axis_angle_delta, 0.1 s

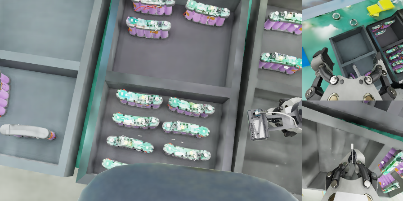R 348 -258 118, -5 27 -96, 97 26 2, 1. L 453 442 367, 73 -33 -60, -39 -92 3, 121. Camera 190 24 1049, 17 3 -98, 15 -99 0

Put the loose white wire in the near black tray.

right position: 0.1 -2.0 -5.8; rotation: -0.05 0.22 -0.97 4.7; gripper: 0.0
